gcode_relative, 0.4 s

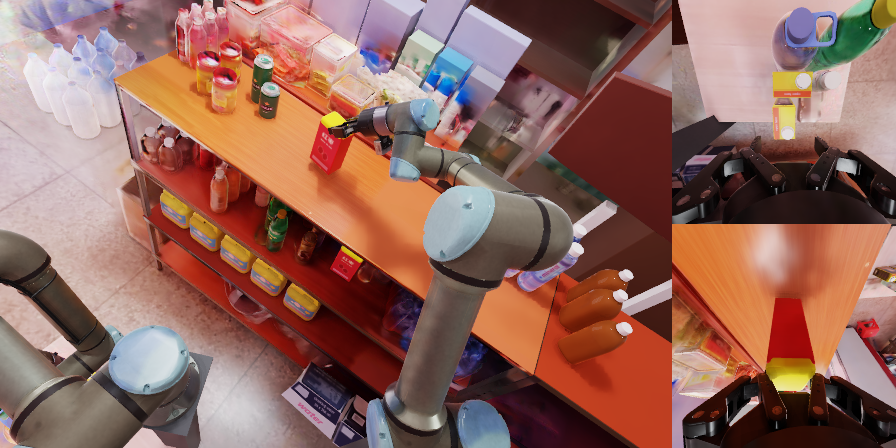R 741 82 972, 40 58 -71, -82 57 0, 53. L 69 654 283, 15 -8 -99, 46 89 0, 87. Camera -169 152 1730, 59 -12 -79, 15 -95 26

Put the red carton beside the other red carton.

T1 G91 G1 X-5.8 Y0.6 Z3.7 A0.0 B0.0 C-0.3 S12.9
T2 G91 G1 X0.0 Y0.0 Z0.0 A0.0 B0.0 C0.0 S87.4
